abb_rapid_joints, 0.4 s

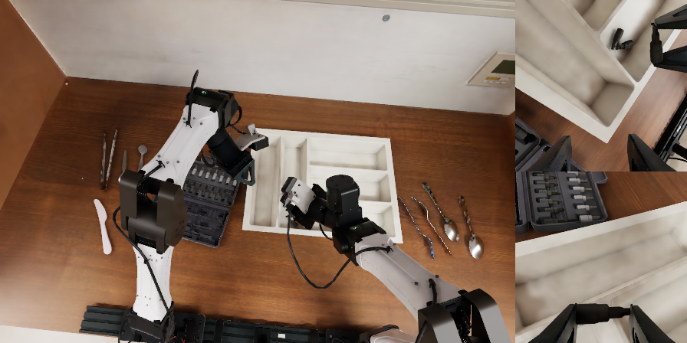R joints 23 88 40 8 -25 -37, 336 -30 115, 47 66 -59, 88 -43 22, 34. L joints -13 127 117 -91 32 33, 362 81 147, -29 -49 -82, -57 -60 56, 36. Camera 58 35 845, 43 3 -90, 10 -99 2
T_ROB_R: MoveAbsJ [22.9,87.9,40.1,7.7,-25.1,-36.8], vmax, fine, tool0;
T_ROB_R: g_MoveTo 34.0;
T_ROB_L: MoveAbsJ [-13.1,126.7,116.7,-91.2,31.8,33.0], vmax, fine, tool0;
T_ROB_L: g_MoveTo 35.9;

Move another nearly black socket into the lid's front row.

T_ROB_R: MoveAbsJ [24.5,86.9,33.5,24.6,-28.3,-22.3], vmax, fine, tool0;
T_ROB_R: g_MoveTo 28.1;
T_ROB_L: MoveAbsJ [-15.5,124.7,112.6,-87.0,40.0,20.2], vmax, fine, tool0;
T_ROB_L: g_MoveTo 35.4;
